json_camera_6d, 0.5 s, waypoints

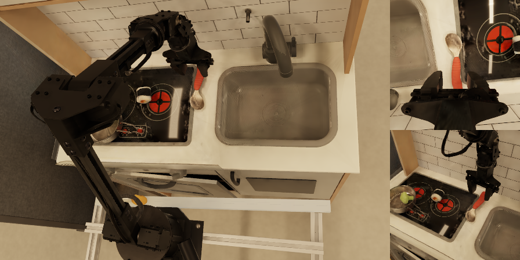R -3 -129 743, 27 33 90, -94 -10 32, 39. Camera 767, -27 -31 -91
{"arm": {"position": [-0.003, -0.129, 0.743], "rotation": [-0.201, 0.938, -0.284, -0.942, -0.105, 0.320], "gripper": 0.039}}

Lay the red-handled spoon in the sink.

{"arm": {"position": [-0.003, -0.131, 0.745], "rotation": [-0.202, 0.941, -0.272, -0.941, -0.109, 0.321], "gripper": 0.038}}
